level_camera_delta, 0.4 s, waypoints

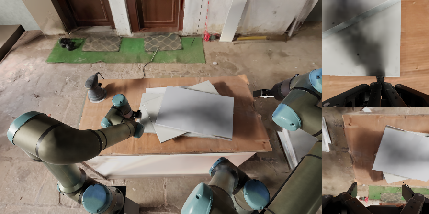R 452 634 473, 2 87 49, -100 2 0, 88. L -213 1049 537, 10 99 -1, -9 0 -100, 0. Camera 1075, -2 83 55, 100 3 0

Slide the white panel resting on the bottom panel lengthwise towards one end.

L530501480500496500500
